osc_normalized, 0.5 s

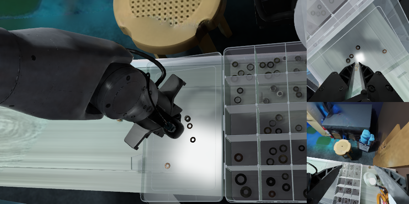R 454 -191 297, 54 11 -83, 15 -99 -4, 82. L 356 52 24, 0 -16 -99, -82 57 -9, 9. Camera 152 -187 866, 27 31 -91, 9 -95 -29

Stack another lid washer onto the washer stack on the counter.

[0.000, 0.000, 0.000, 0.000, 0.000, 0.000, -0.98, 0.034, 0.339, 0.102, 0.111, 0.004, -0.008, 0.88]
